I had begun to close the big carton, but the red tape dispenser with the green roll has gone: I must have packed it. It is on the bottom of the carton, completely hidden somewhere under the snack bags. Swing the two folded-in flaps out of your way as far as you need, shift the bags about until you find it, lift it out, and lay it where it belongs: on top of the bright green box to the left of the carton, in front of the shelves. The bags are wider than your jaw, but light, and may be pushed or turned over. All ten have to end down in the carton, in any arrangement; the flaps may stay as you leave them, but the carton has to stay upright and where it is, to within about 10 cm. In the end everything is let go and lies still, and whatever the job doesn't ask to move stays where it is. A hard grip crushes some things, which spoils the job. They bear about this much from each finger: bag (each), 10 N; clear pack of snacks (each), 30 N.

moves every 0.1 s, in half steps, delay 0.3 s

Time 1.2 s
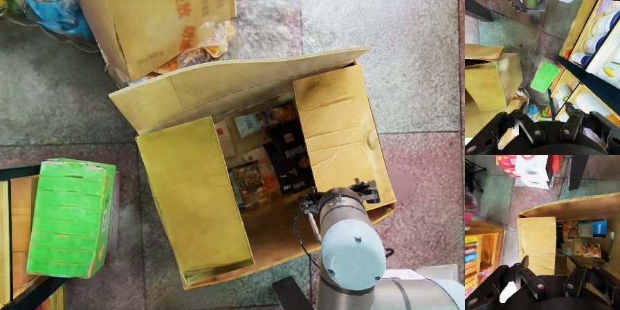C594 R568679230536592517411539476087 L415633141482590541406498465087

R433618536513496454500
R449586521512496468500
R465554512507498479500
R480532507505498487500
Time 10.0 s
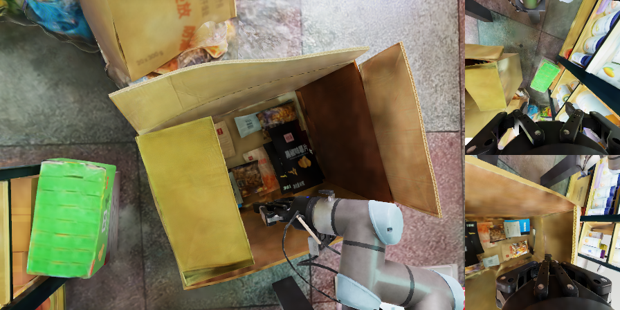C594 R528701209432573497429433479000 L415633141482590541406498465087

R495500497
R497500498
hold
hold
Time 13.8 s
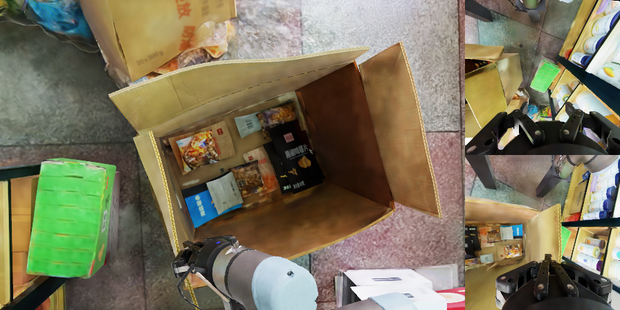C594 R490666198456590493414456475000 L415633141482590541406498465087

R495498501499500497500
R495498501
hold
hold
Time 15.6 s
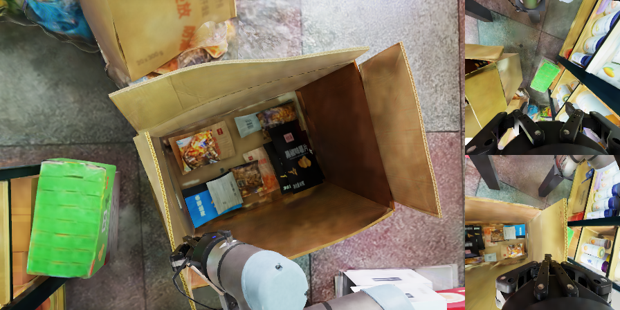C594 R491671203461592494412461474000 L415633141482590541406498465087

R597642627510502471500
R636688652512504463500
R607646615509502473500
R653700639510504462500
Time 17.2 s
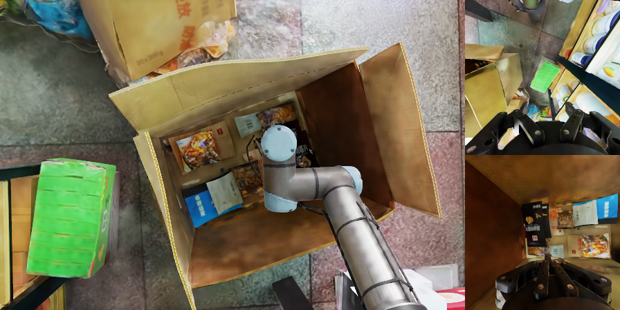C594 R558757256521598507406522475000 L415633141482590541406498465087

R676676454494504458500
R670668436492504458500
R663658425491506460500
R643638423491504463500
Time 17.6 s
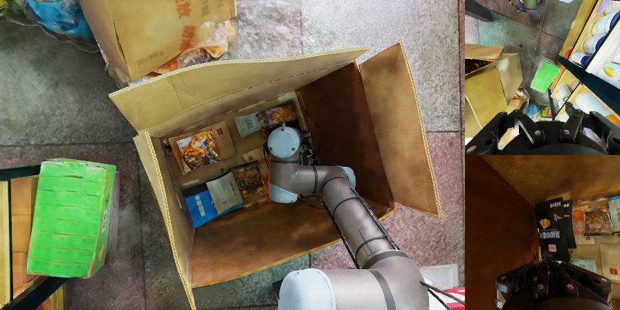C594 R577777255536593506410536476000 L415633141482590541406498465087

R608604433493504473500
R571566453497502482500
R540538470497502489500
R522520485
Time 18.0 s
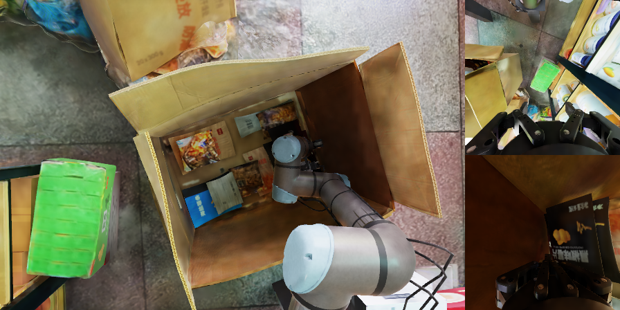C594 R598798246552585501417551476000 L415633141482590541406498465087

R511510493
R506504497
hold
hold
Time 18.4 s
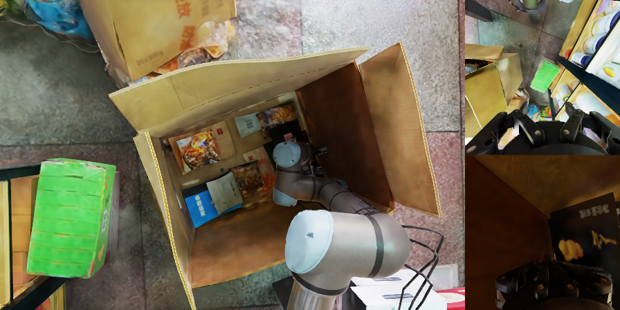C594 R603802243556583500419554476000 L415633141482590541406498465087

hold
hold
hold
hold
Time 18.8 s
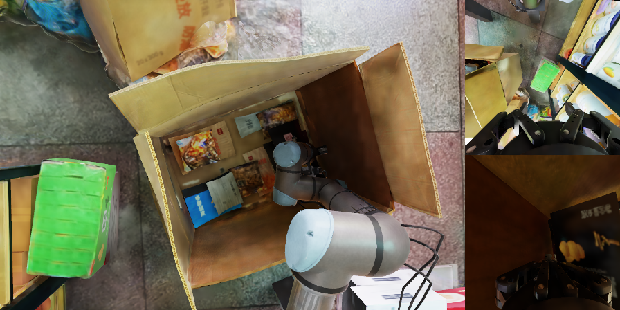C594 R603803243556583500420555476000 L415633141482590541406498465087

R494512499500500504500
R492524498499500506500
R489536496498500508500
R486544496497500510500
R479540493496500514500
R471534490495500518500
R463524488494500519500
R457516487494500522500
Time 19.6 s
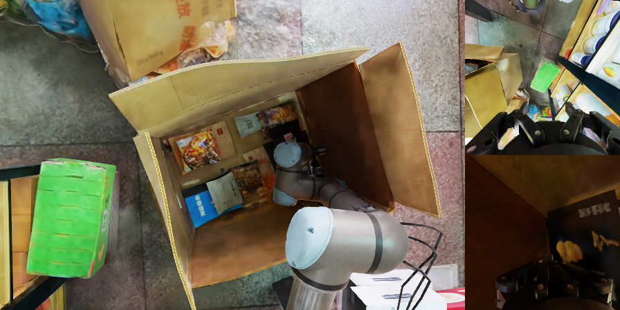C594 R602807242553585499418552476000 L415633141482590541406498465087

R465508489495500516500
R462502490495500518500
R462502490495500518500
R459502488494500519500
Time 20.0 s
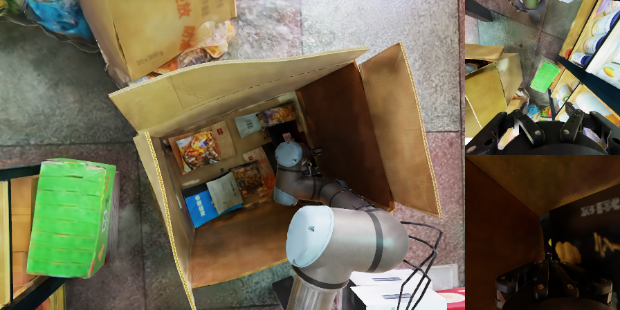C594 R598810241547588497414545475000 L415633141482590541406498465087

R454502487495500520500
R465502489495500516500
R462500490497500517500
R460500489497500517500
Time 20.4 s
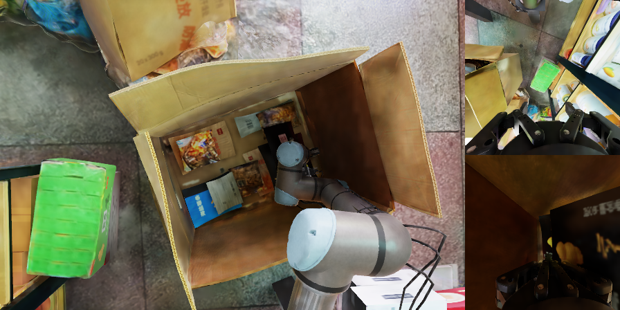C594 R593810240540592495411537474000 L415633141482590541406498465087

R456500488498500520500
R454498487498500520500
R464498491498500515500
R462498490498498515500
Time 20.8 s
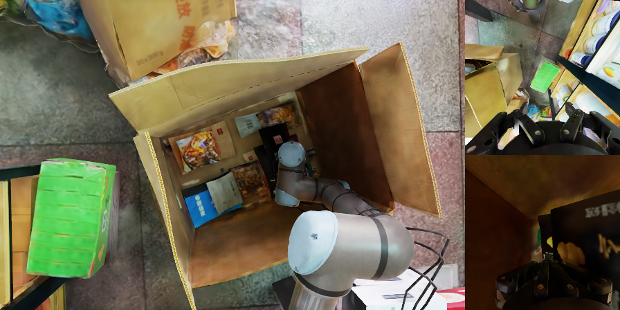C594 R589811238534594494409532473000 L415633141482590541406498465087

R460498489500498516500
R456498488499498518500
R452500486500498521500
R461498491500500516500
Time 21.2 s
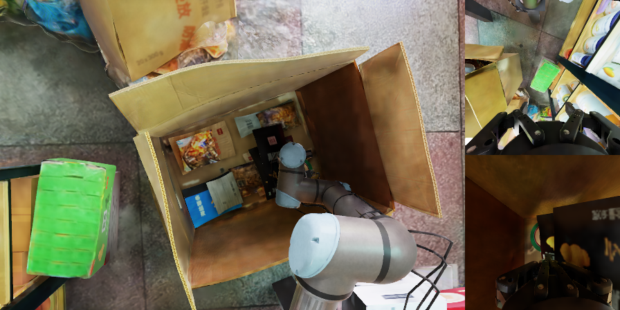C594 R584811237527596493407524473000 L415633141482590541406498465087

R461498491500500516500
R462498490498500515500
R462500490498500515500
R464500491499500513500
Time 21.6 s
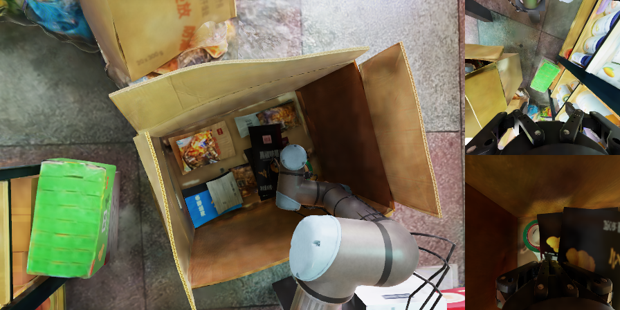C594 R579811236520598493405517472000 L415633141482590541406498465087

R468502491498500511500
R470504492499500509500
R473504491498500508500
R474504492499500506500
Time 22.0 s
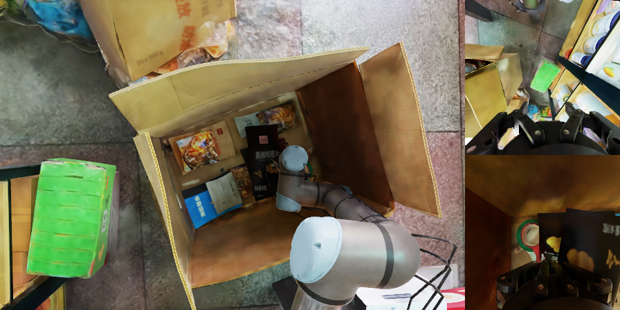C594 R576811235515599493405512472000 L415633141482590541406498465087

R474504492497498505500
R474506492
R474506492497498505500
R474506492
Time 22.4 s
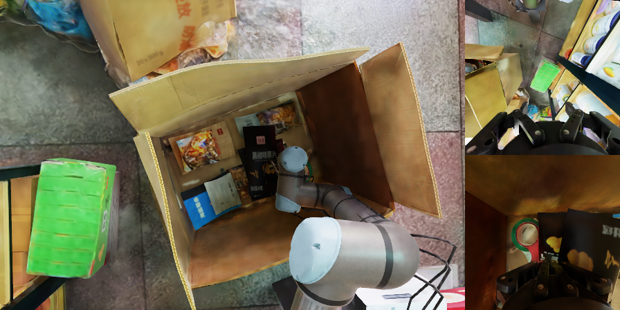C594 R572811234511599493404509472000 L415633141482590541406498465087

R474506492499500506500
R474508492499500506500
R475508491499500506500
R474508490
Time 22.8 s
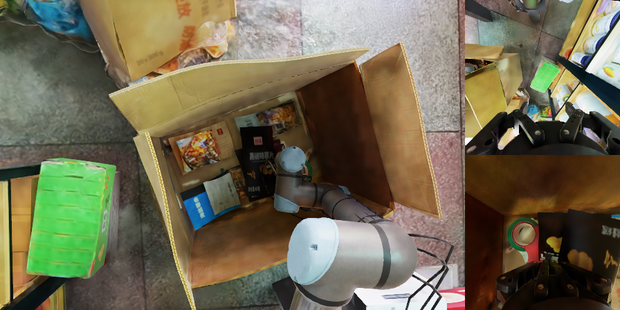C594 R570811233510599492404507472000 L415633141482590541406498465087

R474506490497500505500
R475506491
R474506492497500505500
R476508493
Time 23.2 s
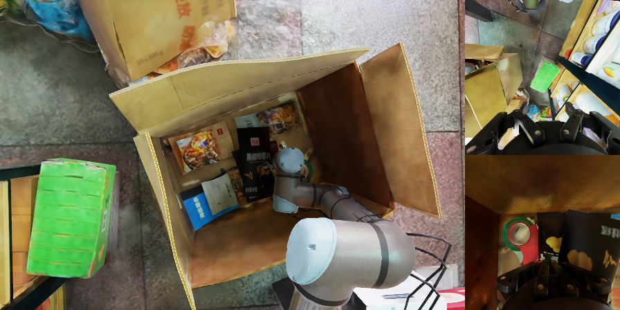C594 R567812232507599492404505472000 L415633141482590541406498465087

R476510493499500506500
R476508493
R475502495
R476492498500500504500
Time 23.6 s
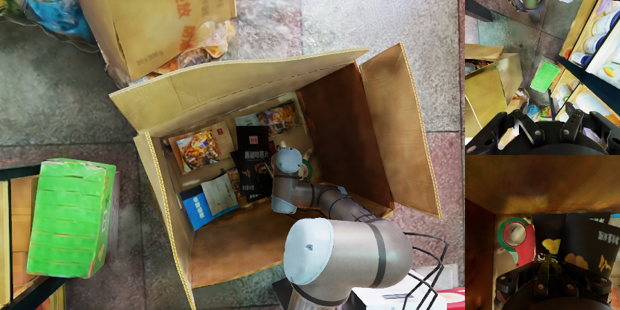C594 R564813231506599491404503472000 L415633141482590541406498465087

R476466505502500504500
R476438514504500505500
R476416521509500505500
R476406525509500505500
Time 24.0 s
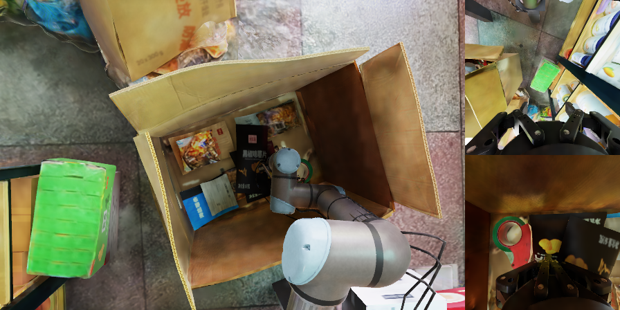C594 R562813231504599490404501472000 L415633141482590541406498465087

R482426520508500502500
R488450514
R492470507
R494486503
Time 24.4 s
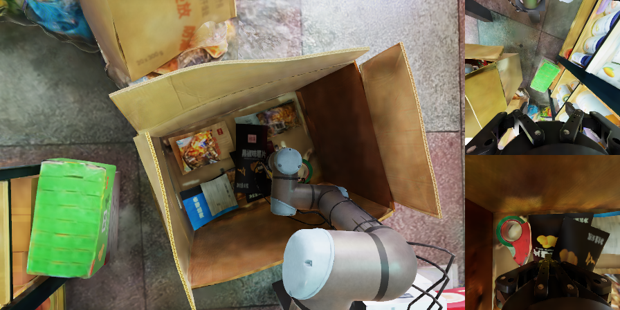C594 R559804233502600494404500472000 L415633141482590541406498465087

R500500500
R500500500
hold
hold
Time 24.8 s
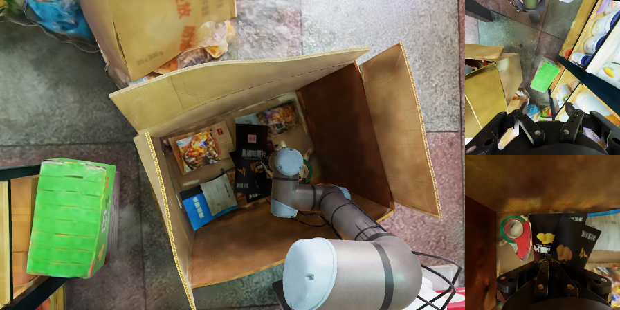C594 R559801234502600495404500472000 L415633141482590541406498465087

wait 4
R507506500498496496500
R528518500493482489500
R560536500482464478500
R592550500472442465500
R619558502458424457500
R639558504447410451500
R645552505440404452500
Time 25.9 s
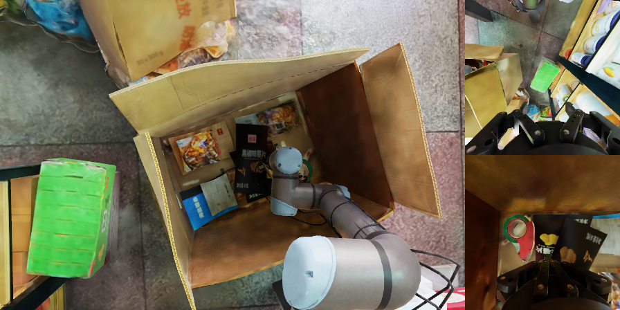C594 R563803234508599492407505463000 L415633141482590541406498465087

R638540508436406454500
R620528511439416462500
R591516511450436471500
R558508508464456482500
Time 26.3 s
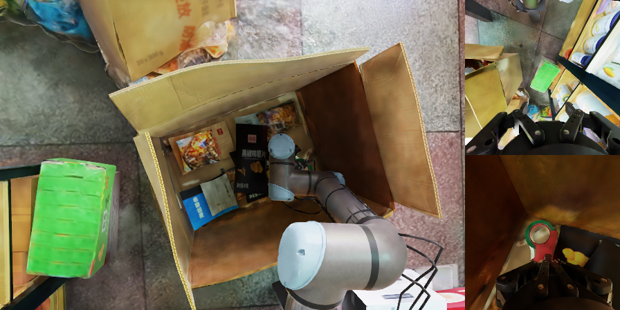C594 R578810235530593480425510434000 L415633141482590541406498465087

R534504506479474488500
R517502503490486494500
R506502501495494497500
hold
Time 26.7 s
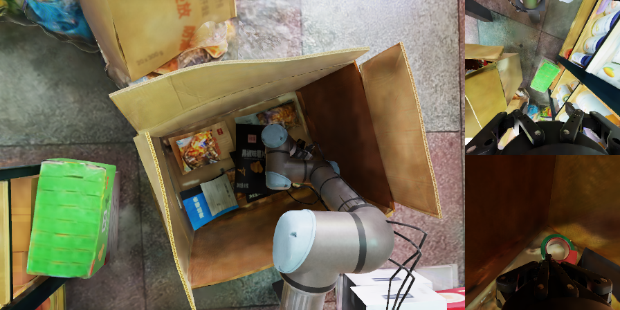C594 R590812236549583472448502414000 L415633141482590541406498465087

hold
hold
hold
hold
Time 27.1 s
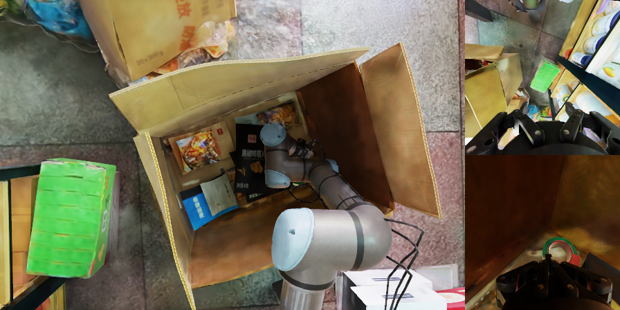C594 R591812236551581472452500412000 L415633141482590541406498465087

hold
hold
R504504498500500500540
R509510496500500500540
R513516494500500500540
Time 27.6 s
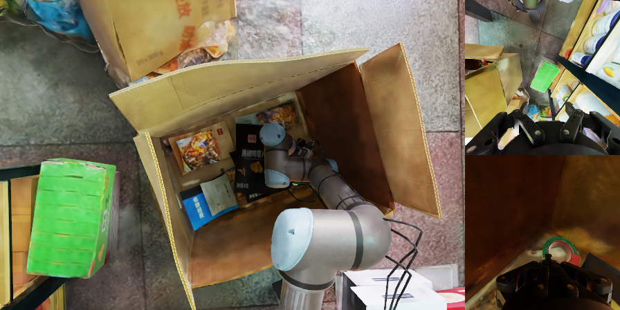C594 R591813236552581472452500412000 L415633141482590541406498465087

R516520493500500500540
R518522492500500500535
R518522492500500500520
R518524492500500500510
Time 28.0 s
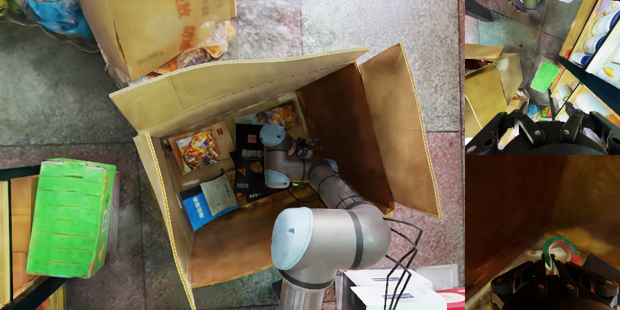C594 R592814235552581472452500412030 L415633141482590541406498465087

R518524492500500500510
R518524492
R515518495
R515518495
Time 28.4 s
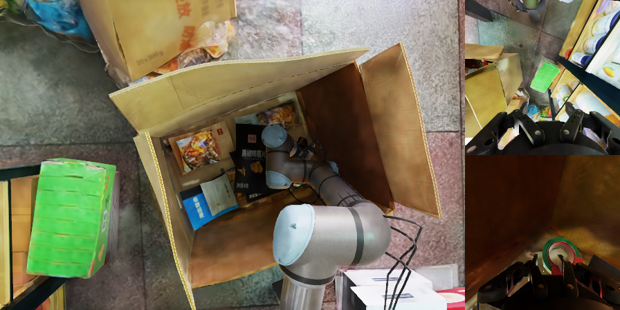C594 R594816234552581471452500412049 L415633141482590541406498465087

R514516496
R514516496
R512516495
R512514495
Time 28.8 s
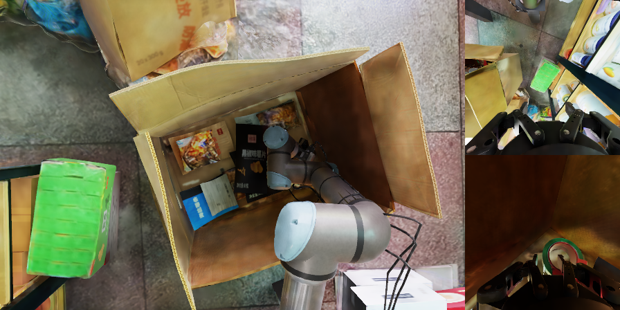C594 R595819234552581471452500412050 L415633141482590541406498465087

R512514495
R509510496
R509510496
R508508498
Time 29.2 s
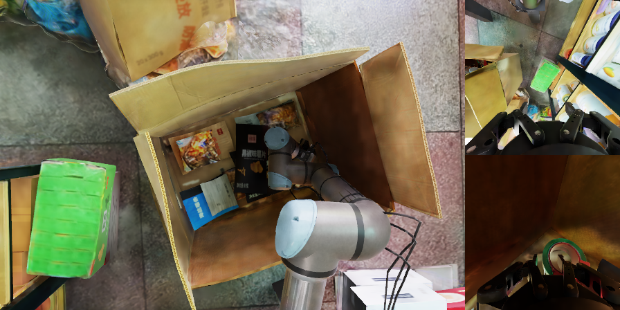C594 R597821233552581471452500412050 L415633141482590541406498465087

R508508498
R508508498
R507508500
R507508500
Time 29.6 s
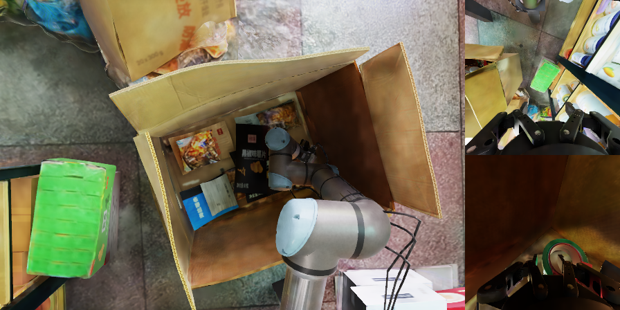C594 R597822232552581471452500412050 L415633141482590541406498465087

R507506500
R507506500
R508506498
R508506498
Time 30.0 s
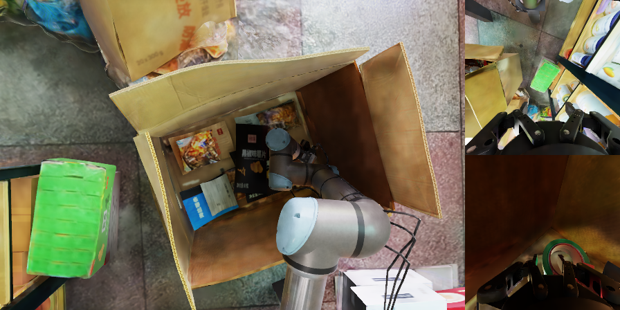C594 R598823232552581471452500412050 L415633141482590541406498465087

R506506497
R506508497
R505508499
R505506499
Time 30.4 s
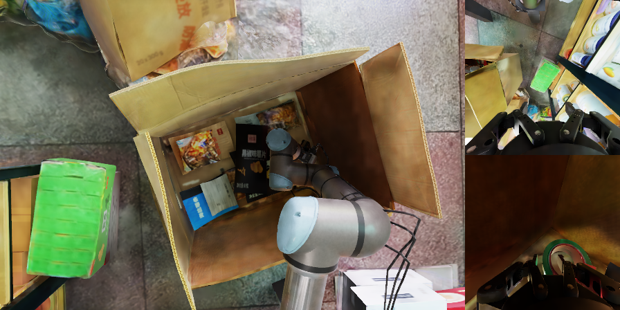C594 R599824232552581471452500412050 L415633141482590541406498465087

R504504500
R504502500
hold
hold
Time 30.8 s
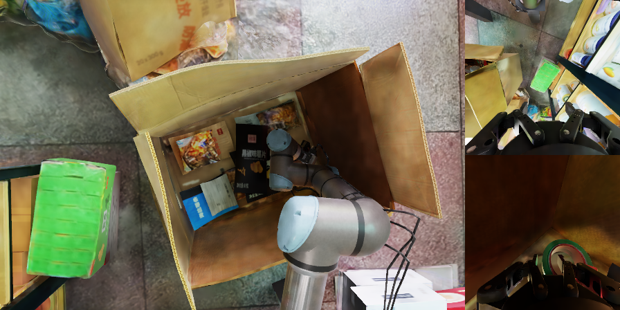C594 R599824232552581471452500412050 L415633141482590541406498465087

R503500499502500501460
R502500501500500500460
R500500500500500500460
hold
R498500499500500500465
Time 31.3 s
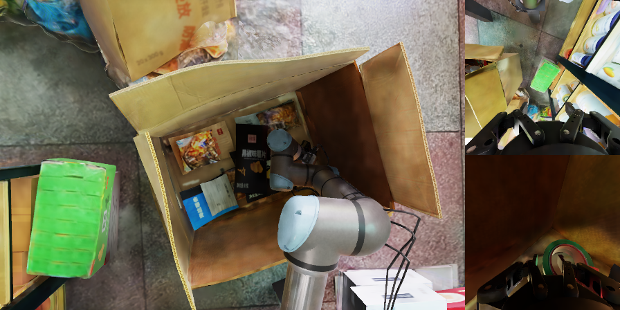C594 R599825232552581472452500412050 L415633141482590541406498465087

R498500499500500500475
R498500499500500500475
R498500499500500500475
hold
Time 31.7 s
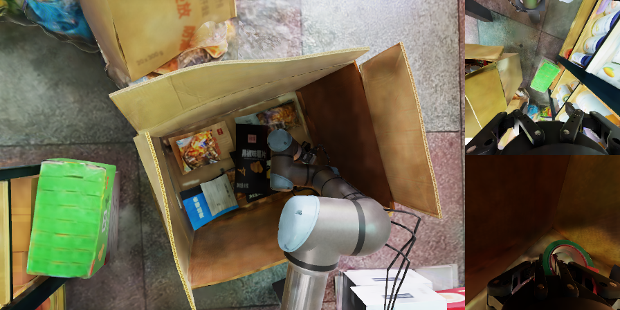C594 R600825232552581472452500412025 L415633141482590541406498465087

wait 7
R499472502
R496446502
R492416507500498500490
R490394510502496501490
R480378514500490500490
R475368516500484500490
R463350520500474500490
